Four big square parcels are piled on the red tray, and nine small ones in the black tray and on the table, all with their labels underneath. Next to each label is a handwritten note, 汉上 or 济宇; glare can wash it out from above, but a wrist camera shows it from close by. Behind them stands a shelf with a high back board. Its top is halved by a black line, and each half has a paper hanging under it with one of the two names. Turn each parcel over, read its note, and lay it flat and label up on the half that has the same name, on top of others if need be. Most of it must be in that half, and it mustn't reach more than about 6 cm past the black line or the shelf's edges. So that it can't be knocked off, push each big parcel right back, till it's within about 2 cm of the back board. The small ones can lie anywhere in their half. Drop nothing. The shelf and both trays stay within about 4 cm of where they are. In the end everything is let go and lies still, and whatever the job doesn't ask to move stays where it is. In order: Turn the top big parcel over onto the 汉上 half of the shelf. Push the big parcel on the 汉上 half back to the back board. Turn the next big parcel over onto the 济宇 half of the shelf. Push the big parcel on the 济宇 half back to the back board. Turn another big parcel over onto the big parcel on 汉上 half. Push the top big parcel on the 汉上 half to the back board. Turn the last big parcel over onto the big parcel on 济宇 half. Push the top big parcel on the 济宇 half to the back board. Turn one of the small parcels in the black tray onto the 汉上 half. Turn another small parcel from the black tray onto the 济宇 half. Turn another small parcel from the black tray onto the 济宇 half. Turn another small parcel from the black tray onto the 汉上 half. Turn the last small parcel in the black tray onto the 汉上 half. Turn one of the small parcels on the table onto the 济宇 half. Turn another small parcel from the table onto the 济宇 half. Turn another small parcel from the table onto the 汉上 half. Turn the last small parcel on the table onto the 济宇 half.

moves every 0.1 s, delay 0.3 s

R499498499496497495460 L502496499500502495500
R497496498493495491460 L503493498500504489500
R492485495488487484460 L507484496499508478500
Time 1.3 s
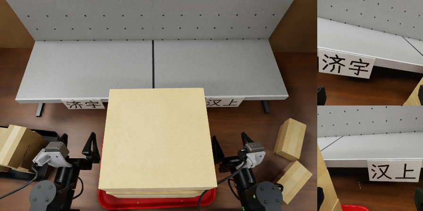C563 R551647302484506599598511515093 L439646303507506600596474495094

R487466493488479479460 L512475494499513469500
R482456491489470480460 L518465493499517463500
R475454490491462483476 L522463492497520461500
R469449488498455491494 L526465490495523460500
R465443487505451499500 L528464489494524460500
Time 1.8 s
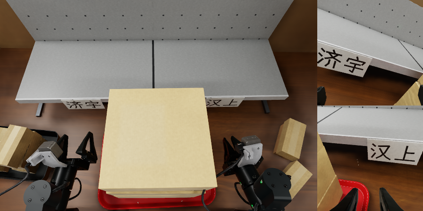C563 R552650300479534592598502522015 L438645302511507599589455493094

R461433484514452507500 L529464488492526461500
R458424482521454513500 L529464487490527463500
R456431484523464512500 L530467485487529465500
R456441489522475510500 L531467484486531467500
R460460490514485507500 L531469482485533470500
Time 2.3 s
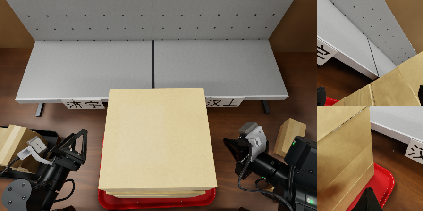C563 R544637294441550564577508564000 L443635300534505594555418484094

R466476490503493507500 L531471481483534473500
R476489493496499506500 L532476478483534478500
R485501498491503505500 L532478477484533482500
R493503500492504504500 L525482480490526489500
R498503501494504503500 L518486485494518494500
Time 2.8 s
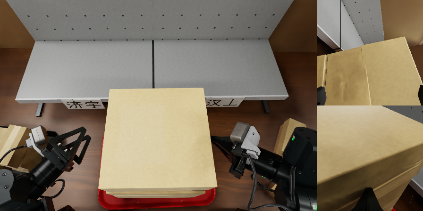C563 R528620291421530553553492584000 L452627296565502576515402490094

R500502500496503502500 L512488490498511497500
R500500500497501502500 L507488494500507499500
L504490496500505500500
L503491497501504500500
L503490498503503501500
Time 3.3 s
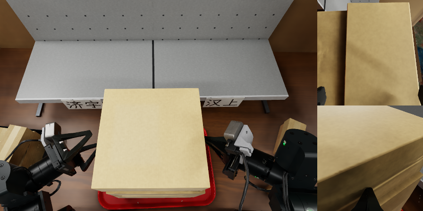C563 R526621291421531553556499583000 L459624292581501558501400501094

L502491498503503501500
L502494498
L501495499
L501496499
hold
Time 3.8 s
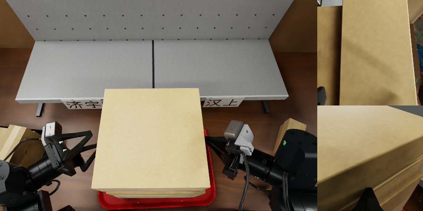C563 R526621291422531553556500583000 L459623291583500556500400501094

hold
hold
hold
hold
R496499500
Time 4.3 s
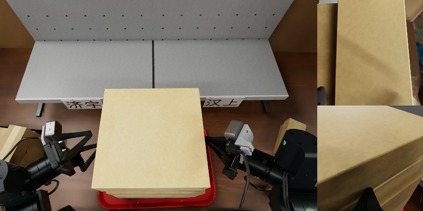C563 R526621291421531553556501583000 L460622291584500555500400500094

R493499500
R487500500
R485503501
R484505501498504499500
R485506503498506499500
R489506505497507498500
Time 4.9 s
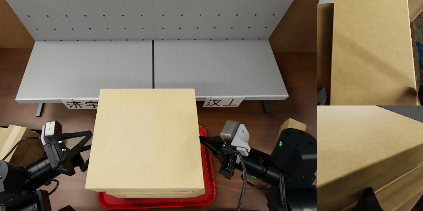C563 R522619290419529550552499585000 L460622291584500555500400500094

R493507506497508498500
R498506507498508498500
R502506507499507499500
R504506507499506499500
R504505505499505499500
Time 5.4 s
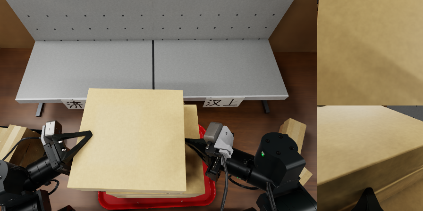C563 R514619289418530549551500586000 L460622291584500555500400500094

R503503505500505499500
R503503505500504499500
R503503503500503499500 L500500500500500500460
R502501502 L500500500500500500460
R502500501 L500503500499500500460
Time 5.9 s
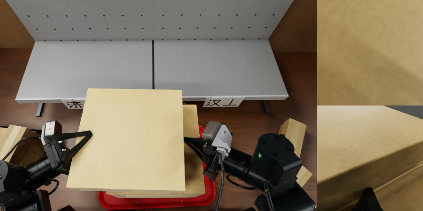C563 R514620290420531551554501584000 L460622291584500555500400500094

L500503500499500500460
L500502500500500500460
hold
hold
hold
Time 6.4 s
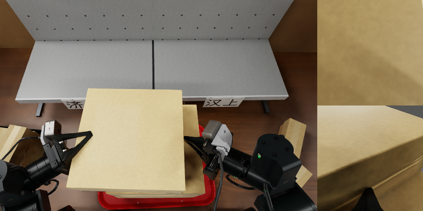C563 R514621291421531553556501583000 L460621291583500555501400499086

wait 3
L500502500
L500502500
L500502500
hold
hold
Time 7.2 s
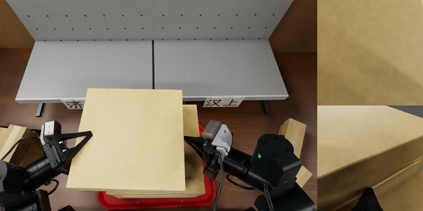C563 R514621291421531553556501583000 L460621291584500555501400499086

R508500500 L500497500
R516500500 L500492500
R531497500 L500474500
R539494497503496500500 L500457500501500501490
R537485496508493501500 L502433501513500509490
R529475497513489502500 L503417501526500516490
R513468497516488501500 L504412502539499525490
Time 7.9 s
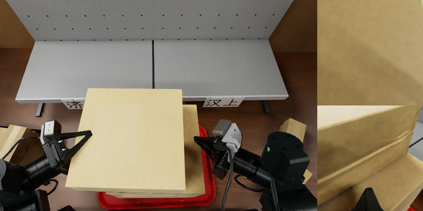C563 R524626292426537556562507578000 L460619291584501555499400503086

R502462500519489500500 L504415503545498529490
R495456498517491499500 L504421505549497532490
R494456498511494500500 L504424506553496534490
R495457500508496500500 L504435505554496535490
R494459500506497501500 L504443504555496535490
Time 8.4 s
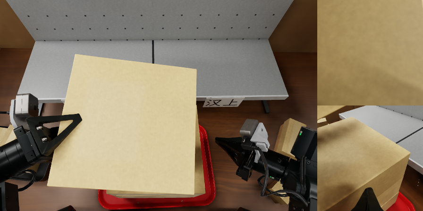C563 R534622290423535553559507581000 L462589291585501552517405474086

R494460500504497501500 L503458504555496535490
R493460499502498502500 L503469504555496535490
R494461500 L504481503554496535490
R494462499 L504486503554496536490
R495463500500499502500 L504490502554496536490
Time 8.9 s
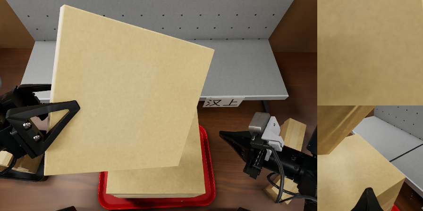C563 R533608290422532553556499583000 L465568292585501553546449427086

R495464501 L503492502555496536490
R496465501 L503502502555496536490
R496465500 L504512502555496536490
R496464500501500501500 L503526505554496535490
R496465501 L503529503554496535490
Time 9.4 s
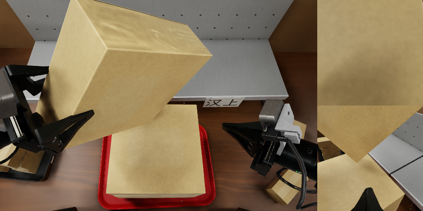C563 R530594289420530551554499584000 L467568294584501554553518417086

R496466501 L503530502553496536490
R496466501500501502500 L504530502553497536490
R496466501 L503529503554497536490
R496466500 L503530503554496536490
R496467500499501502500 L503529502553496536490
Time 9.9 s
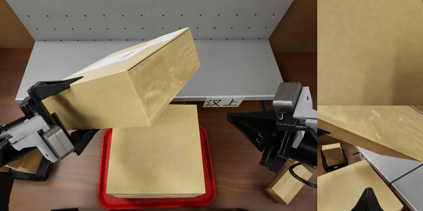C563 R528581288419528551553499585000 L470582296584502555533578447085

R497467501 L503528502553496536490
R498474502 L501519503546496530490
R498480502500501501500 L499512503537496524490
R499489502 L498501501526497516490
R500493501 L498495500517497510490
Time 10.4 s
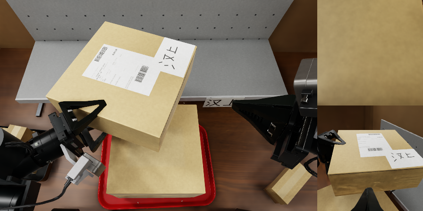C563 R526568288418526550552500585000 L473599297583502555496600501085

R500495501 L498490499512498506490
R500496501 L498490498510498504490
R500496502 L498490498508498503490
R500496502 L498490498507498502490
R501496501 L498491499506499501490
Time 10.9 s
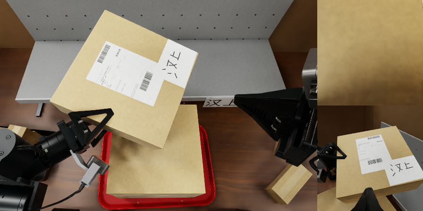C563 R526565288417526550552501585000 L473603298582503557481596522085

R501498501 L499492500504499501490
L499495500
L499496500
L500496499
L500496499
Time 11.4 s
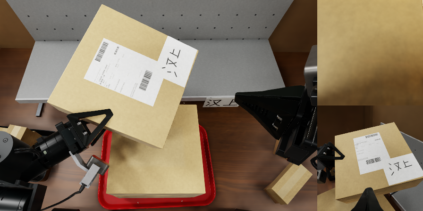C563 R526564288418526551553500585000 L472601298582501558479594527085

R498504502496500503540 L498497500498501498490
R497508504491500505540 L497498501495501496490
R494519509481502510540 L495501503490502492490
R491527513473502515540 L492502504486503489490
R490533514466504517540 L491504505482504486490
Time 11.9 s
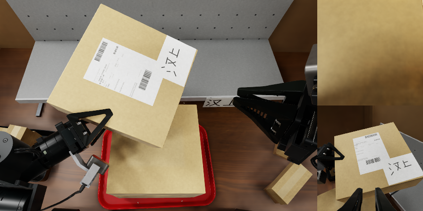C563 R526564289418525551553502585027 L472601298581501558479594527085

R490535514462505519526 L491510506479506485490
R489533512462505519510 L493511504479506486490
R489533510461506518500 L495513502481506488490
R489533511460506518500 L499513500485506491490
R490533512460506517500 L500512499490504494490
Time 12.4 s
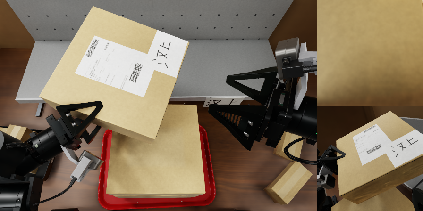C563 R522573295414525545551536578091 L468600301581499559490598515085

R490534512460507517500 L500512499492503496490
R490534511461507517500 L499512500493502497490
R490535511460507516500 L499513501494502498490
R490534510459507516500 L499512501494502498490
R490533511460507515500 L499510501495501498490
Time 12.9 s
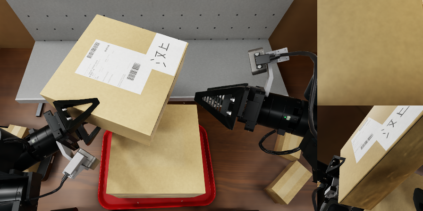C563 R518584301411524540543576549092 L468600301583499556498600506085

R490535512461507515500 L500507501497501499490
R492530509468506512500 L500504500
R494526506473505508500
R497517503483503505500
R498513502490501502500
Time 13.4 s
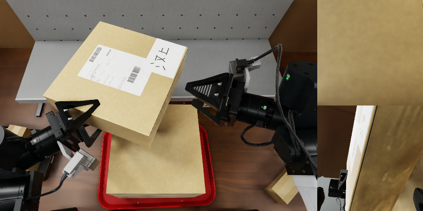C563 R514595306410522537527596509092 L468603301584500555499600501085

R499512501494501501500
R499511501497500500500
R499510500
R499510500
R499508500
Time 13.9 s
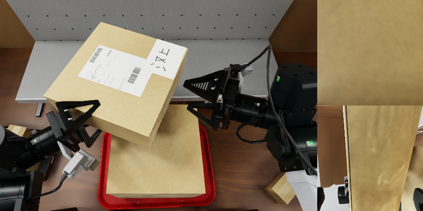C563 R513597307410522536521598492092 L468603301584500554499600501085

R499504500
hold
hold
hold
hold
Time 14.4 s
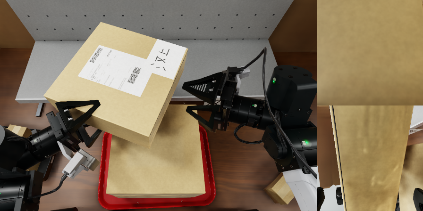C563 R513600307410523536521597490092 L468603301584500554499600501085

hold
R496501501499500500500
R491502503
R484505506498500502500
R480508510497501503500
R483515509495502502500
R489517508494502501500
R496513506495503501500
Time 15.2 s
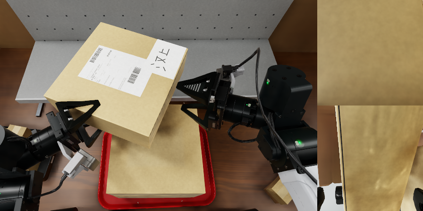C563 R509599308409521535520598495092 L468603301584500554499600501085

R499508505496502501500
R500505503497502500500
R500502502
R500502502
R500501501
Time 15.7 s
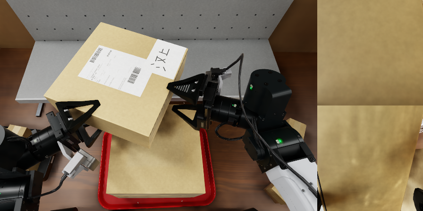C563 R505604310409520535518598491092 L468603301584500554499600501085

hold
hold
R497502500
R495502499
R490504498500500498500
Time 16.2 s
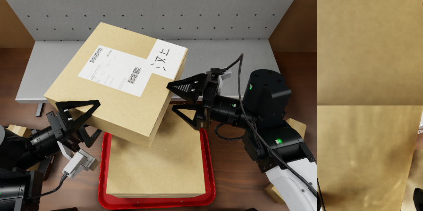C563 R505604310409520536518598491092 L468603301584500554499600501085

R487504497
R486504497501500497500
R487505498501501497500
R491504500501501500500
R494502502501501504500 L500498500
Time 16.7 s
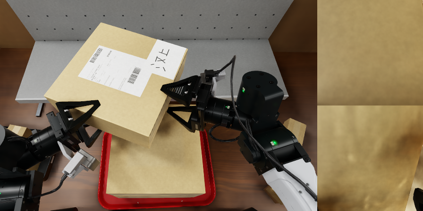C563 R501604308409522535520598491092 L468604301584500554499600500085

R496501503501502509500
R496499501500501512500 L501498500
R497497499499501513500 L501498499
R497495498499500513500 L501498499
R498495497498500510500 L501498499
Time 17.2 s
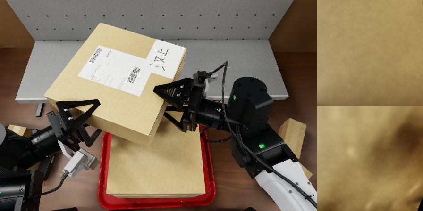C563 R497605309408515536514599496092 L467604301584501555499600500085

R499496497497500506500 L501498499
R500497498498500503500 L501498499
R501497499 L501498499
R501497499 L501498499
R501497499 L501498499
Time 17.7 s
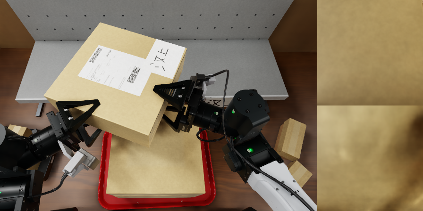C563 R496604309407502536501600497092 L467604301584500555499600500085

R501497499501500501460 L501498499
R501497499501500501460 L500498499
R501497499501500501460
R501497499501500500460
R501497499501500500460
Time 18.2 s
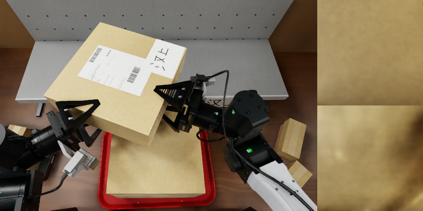C563 R496604309407502536500600496086 L467604301584500555499600501085

R501497499501500500460
R500498500
hold
hold
hold
